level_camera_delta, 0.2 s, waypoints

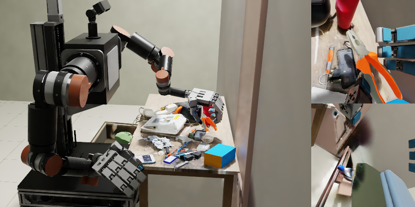R -69 752 1249, 75 66 -7, 9 1 100, 141, tips -101 -35 149, -163 -200 128, -135 -219 124, -106 -237 123. L 272 759 1811, 11 98 15, 99 -12 10, 28, tips -102 61 138, -106 126 140, -64 116 124, -31 117 105. Camera 864, 0 34 94, 100 0 0

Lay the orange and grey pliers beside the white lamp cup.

R500500500500500500501t499501500i500500500m500501501r500500500 L512504505500502500497t499499500i500501500m499501501r500499499
